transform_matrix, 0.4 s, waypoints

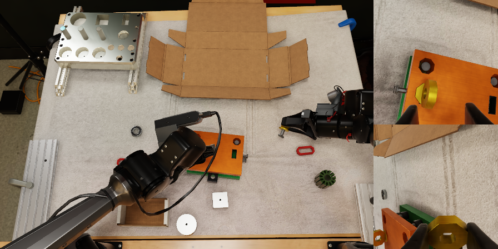R 317 -178 78, 29 76 -58, -8 -58 -81, 29. L 240 67 138, 50 -26 -83, 6 -94 33, 35. Camera 11 33 853, 37 6 -93, 0 -100 -7
right matrix: 0.954 -0.076 0.291 0.317 -0.279 -0.585 0.762 -0.178 0.112 -0.807 -0.579 0.078; gripper: 0.029
left matrix: 0.863 0.063 0.501 0.240 0.217 -0.942 -0.256 0.067 0.456 0.330 -0.826 0.138; gripper: 0.035

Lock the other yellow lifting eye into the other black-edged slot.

right matrix: 0.905 0.317 0.283 0.301 -0.068 -0.550 0.832 -0.147 0.419 -0.773 -0.477 0.093; gripper: 0.006
left matrix: 0.778 -0.104 0.619 0.238 -0.051 -0.993 -0.103 0.064 0.626 0.049 -0.779 0.123; gripper: 0.034
